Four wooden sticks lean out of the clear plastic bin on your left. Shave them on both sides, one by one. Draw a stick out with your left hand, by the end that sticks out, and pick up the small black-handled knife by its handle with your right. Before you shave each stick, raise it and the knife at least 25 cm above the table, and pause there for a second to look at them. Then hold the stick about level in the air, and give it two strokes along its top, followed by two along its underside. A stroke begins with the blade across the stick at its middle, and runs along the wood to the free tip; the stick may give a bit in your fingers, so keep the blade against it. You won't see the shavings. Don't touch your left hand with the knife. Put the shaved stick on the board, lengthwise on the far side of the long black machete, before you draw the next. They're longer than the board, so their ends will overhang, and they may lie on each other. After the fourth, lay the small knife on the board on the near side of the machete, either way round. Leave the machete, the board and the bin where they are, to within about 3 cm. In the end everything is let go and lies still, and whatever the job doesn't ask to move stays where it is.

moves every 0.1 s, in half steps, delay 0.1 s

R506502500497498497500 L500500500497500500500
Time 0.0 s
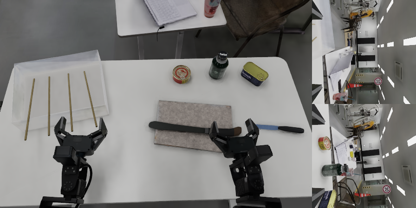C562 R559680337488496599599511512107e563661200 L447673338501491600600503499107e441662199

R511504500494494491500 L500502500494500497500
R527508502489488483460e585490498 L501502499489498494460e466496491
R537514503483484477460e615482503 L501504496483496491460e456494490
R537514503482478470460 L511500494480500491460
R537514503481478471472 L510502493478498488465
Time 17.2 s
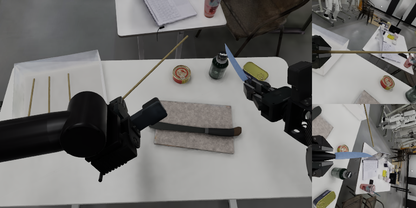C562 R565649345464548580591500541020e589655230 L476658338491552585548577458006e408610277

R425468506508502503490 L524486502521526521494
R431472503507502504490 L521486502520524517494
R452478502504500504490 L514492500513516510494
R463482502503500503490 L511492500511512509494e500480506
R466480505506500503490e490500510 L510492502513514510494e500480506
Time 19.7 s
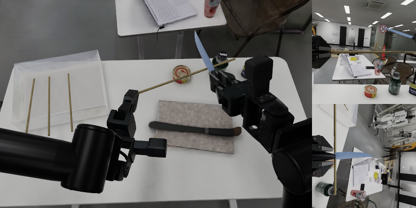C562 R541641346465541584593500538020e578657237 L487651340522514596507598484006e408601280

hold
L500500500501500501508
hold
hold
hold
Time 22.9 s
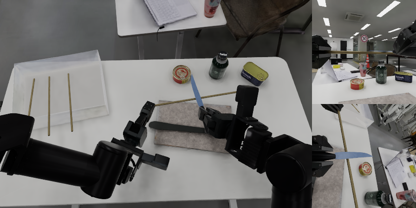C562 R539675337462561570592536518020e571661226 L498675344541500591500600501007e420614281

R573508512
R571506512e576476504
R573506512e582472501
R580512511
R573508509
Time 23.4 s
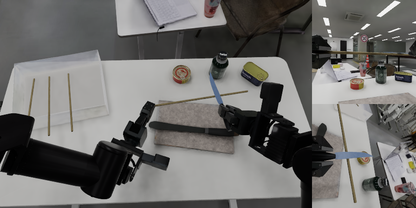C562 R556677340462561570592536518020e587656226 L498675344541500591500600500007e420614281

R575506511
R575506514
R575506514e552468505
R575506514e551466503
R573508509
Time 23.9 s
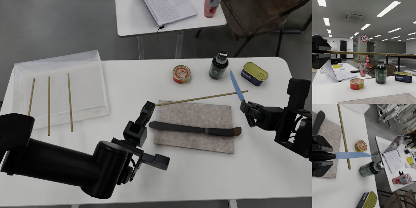C562 R574677344463561570592536518020e599650227 L498675344541499591500600500007e420614281

R565502509
R561492511
R534468506
R507446501
R469458497
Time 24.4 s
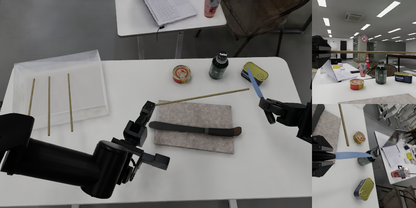C562 R587674345463563569592535517020e605645229 L498675344541499591500600501007e420614282

R445480492
R422496486
R422498486e473520498
R422500486e477516497
R424504485
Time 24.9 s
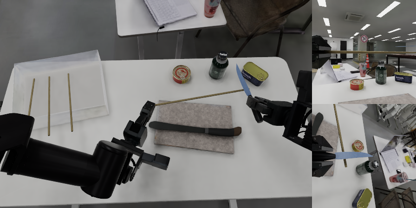C562 R574669343464562570592534517020e600649229 L498675344541499591500600501007e420614282

R418502485
R418502485
R421500485e475514500
R420500483e482510498
R422504484
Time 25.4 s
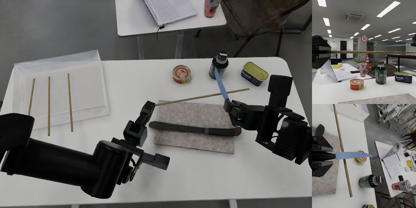C562 R556669340464562570592534517020e592654229 L498675344541499591500600501007e420614282

R420504483
R420502483
R435516488e486506494
R452528491e500502489
R483540491
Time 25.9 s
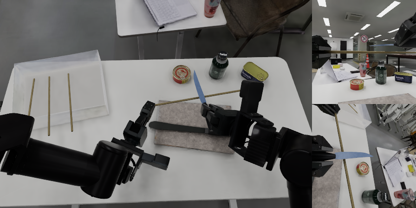C562 R539671338464561570592535517020e586656228 L498675344541499591500600501007e420614282

R499534496
R530522502
R551514506
R571508512
R575506511
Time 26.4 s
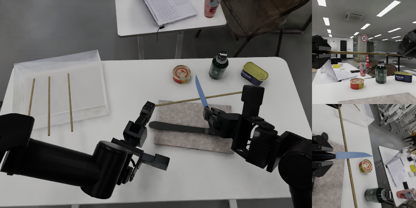C562 R544676338462561569592535518020e591655226 L498675344541500591500600500007e420614281

R575506511
R575508511
R576508512
R576508512
R573508512
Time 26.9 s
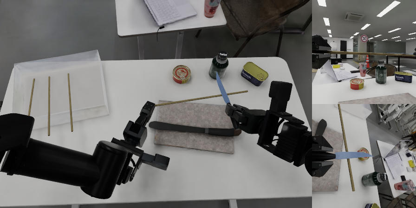C562 R562677341462561569592536518020e600649225 L498675344541499591500600500007e420614281

R573506512
R573506512
R575504514
R573506512
R556516509499500493490
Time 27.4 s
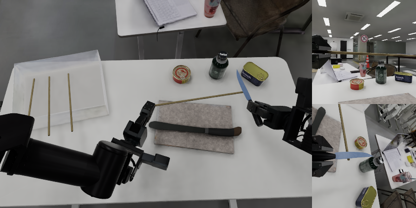C562 R580678345462561569592536518020e608643226 L498675344541499591500600501007e420614281

R540530506500500489490
R487524496503500483490
R451518487503500477490
R420508483503498477490
R418506482503498477490
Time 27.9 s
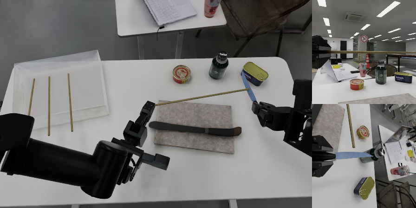C562 R582682345474565571597520517020e608643225 L498675344541499591500600501007e420614282

R417500483504496479490
R417502483504498479490
R417500486504498479490
R415500485503498480490
R417498486504498479490
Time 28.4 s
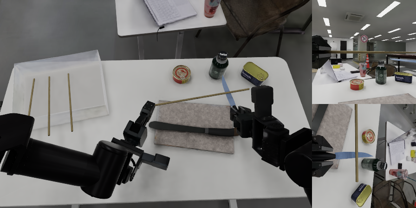C562 R565682341490567574599497516020e600649227 L498675344541499591500600501007e420614282

R414496486504498479490
R417498486504498479490
R421496488504496482490
R429498488503496486490
R441496491503498489490
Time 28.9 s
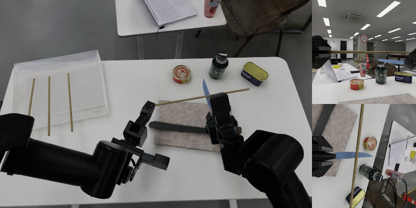C562 R548682338504565576596476516020e589654231 L498675344541499591500600501007e420614282

R451498492502498490490
R459498495503498492490
R472498497
R475498494499500499490
R479496496
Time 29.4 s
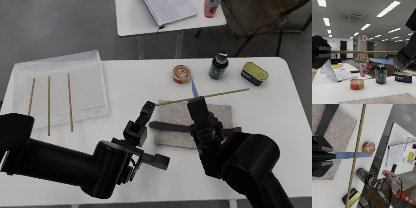C562 R539682337509563577593468515020e582656234 L498675344541499591500600501007e420614282

R477494497500498500490e503496514
R480494497e510492516
R487494498
R484496498
R486498497
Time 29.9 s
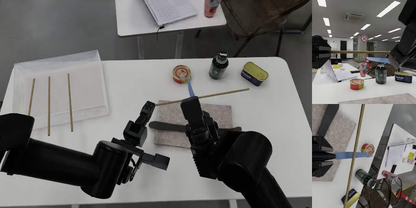C562 R536680336510563577593467515020e581656236 L498675344541499591500600501007e420614282

R490498498
R493500499
R493500499
R494500497
R494500497
R496500499
hold
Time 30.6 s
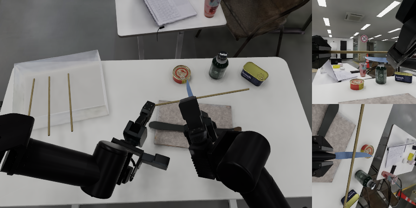C562 R534680336509563577593467516020e580656236 L498675344541499591500600501007e420614282

hold
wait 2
R500488500501500499490
R500478500
R506472503503500500490
R511472506e522488514
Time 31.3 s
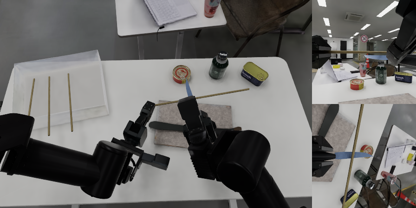C562 R534678336509562578593466516020e580656237 L498675344541499591500600501007e420614282

R537480509e548480512
R565488518
R580490519
R579492518
R580492517
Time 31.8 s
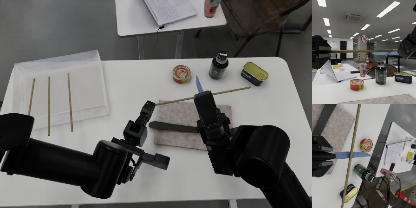C562 R545675338508563578593467517020e591652238 L499675344541499591501600501007e420614282

R580492517e567462488
R583492517e565460487
R585494518
R583494517
R582494515
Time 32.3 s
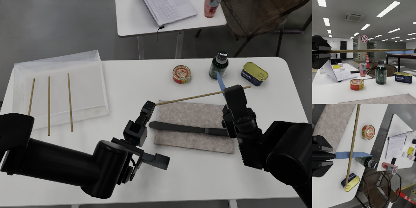C562 R562674341508562578593467517020e605643235 L498675344541499591500600501007e420614282

R582492515
R582492515
R583494517
R582494515
R558516511
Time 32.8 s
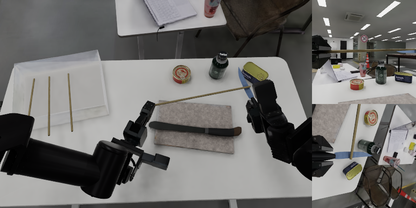C562 R581673345508562578593467517020e614636231 L498675344541499591500600501007e420614282

R537540506
R496548496
R472536491
R442516489
R429502488
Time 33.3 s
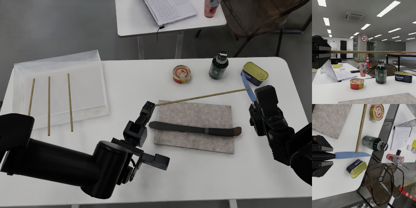C562 R583681345510562578593466515020e614636229 L498675344541500591500600500007e420614281

R425496489
R427498491
R425498489
R425498489
R425496489e449536508
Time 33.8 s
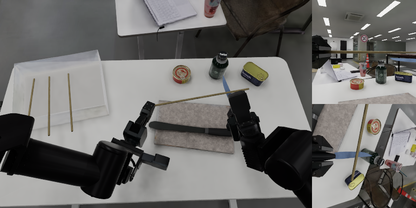C562 R565682341510562578593465515020e605644232 L498675344541500591500600500007e420614281

R424498488e446536508
R422498489
R427498491
R427496491
R427496488
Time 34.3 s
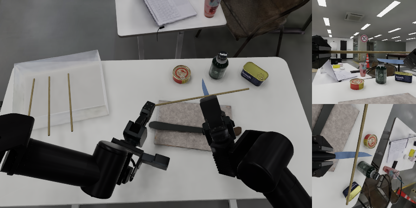C562 R546682338510562578593466515020e592652235 L498675344541499591500600500007e420614281

R436488489
R445478492
R470466498
R490462501
R527472510
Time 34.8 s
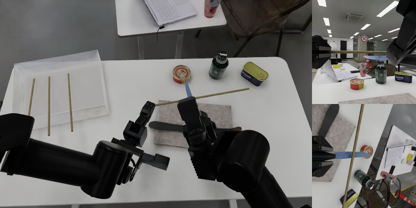C562 R534677335509562578593466516020e582655237 L498675344541499591500600501007e420614281

R544486513e551478506
R569492516e572468502 L499504499
R583492519 L499504499
R582492518 L499504499
R580492517 L499504499
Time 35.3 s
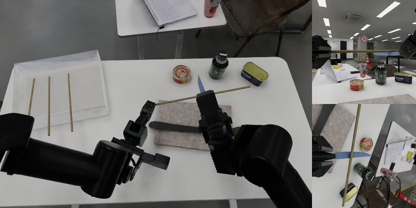C562 R546675338508562578593467517020e593651238 L499675344541499591501600501007e420614282

R580492517
R580492517
R582494515
R585494515
R583494517
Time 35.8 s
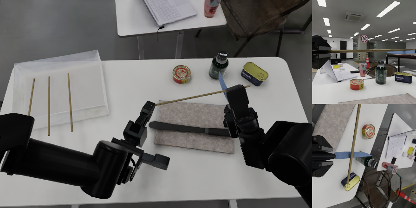C562 R564674341508562578593467517020e606643234 L498675344541499591500600501007e420614282

R583492517
R582492515
R582492515
R572480514503502500490
R561468511501502501490
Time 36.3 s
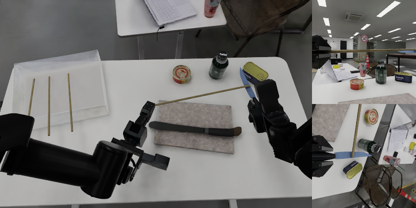C562 R582673345508562578593467516020e615634231 L498675344541499591500600501007e420614282

R527454507501500507490 L501506504494502500490
R503444506503498511490 L501512510489502500493
R469448505507492513490 L500518523479504498494
R452454505510490513490 L502528531470506498494
R438462502508490514490 L500530537467506498494
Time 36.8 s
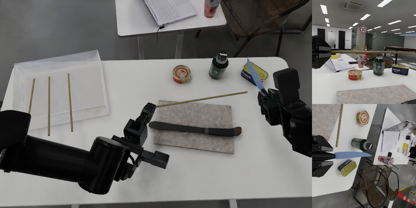C562 R582662346500560580595475519020e618631230 L499681346544512589500599486006e420611282

R436462503508490514490 L500534537465508498494
R436460503510490516490 L498534538465508498494
R436462503510490516490 L498532541467506498494
R436464503510490516490 L500532540467506498494
R433462503510490516490 L504534538466506497494
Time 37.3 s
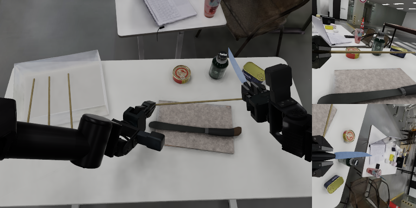C562 R566654346485553583596486526020e616634231 L499693353550541576499588453006e419607283

R434462501508490514490 L505532540466506497494
R434462501510490516490 L504534538465508498494
R435462502510490516490 L504536535465508498494e525534497
R438466502508490514490 L502536534469506497494e533544496
R460474502506494509490 L503522520482502496494
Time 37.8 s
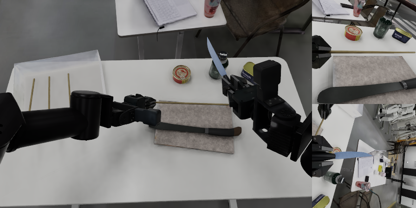C562 R549645346471544585594496534020e611638234 L500703362555564554495567426006e424611284

R473482501506496506490 L503524511484502498494
R476484501506496506490 L506532506482504498494
R475486500503496506490 L506532509484502498494
R483488503 L503522506490500498494
R493492501 L504516504494500497494
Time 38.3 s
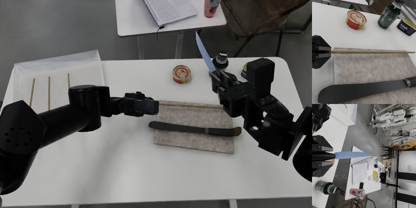C562 R542641347466540585593500537020e609640236 L500711364557571541494554416006e433619282

R499496501 L504516501
L504516499497500500494
L504514499
L504510501499500499494
L504512499496502499494
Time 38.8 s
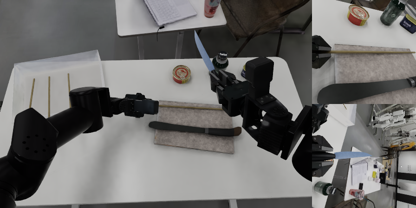C562 R542641347466540585593500537020e608640236 L500715364557572539494551414006e439625280

L504510499e520524486
L504510499
L503506497
L503502497e496498501
L504500499
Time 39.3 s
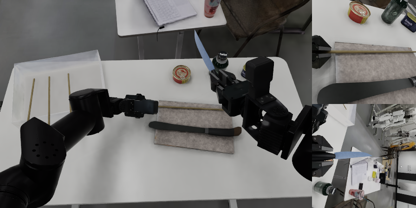C562 R542640347466539585593500537020e608640236 L500717364558572538494550413006e443629278

L504498499
L504498499e491496503
hold
hold
hold
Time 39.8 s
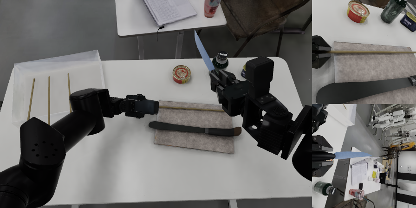C562 R542640347466539585593500537020e608640236 L500717364558572537493550414006e443629278

hold
L500500500501498499514
L500500500501498499514
L499498501500500500512
L500496503
hold
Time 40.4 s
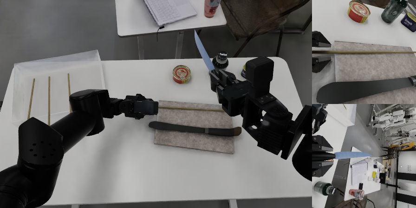C562 R542640347466539585593500537020e608640236 L500717364558572538494550413019e442629278

hold
hold
hold
L496492499
L492484494
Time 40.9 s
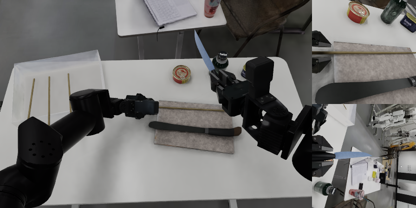C562 R542640347466539585593500537020e608640236 L500717364558572538494550414019e440628279

L480466488
L475452483497496500500
L469440483496486499500
L471436481494480497500
L472436480490476496524
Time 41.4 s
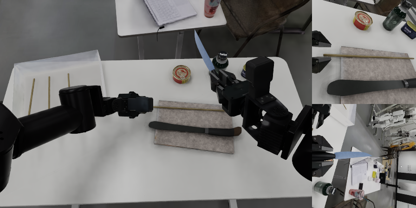C562 R542640347466539585593500537020e608640236 L493707361555573541502548412019e422617281

L472436483490474496524e434464484
L472436483490472496516e439472481
L473436481490470493500
L473440481492472494500
L471444481490470496500
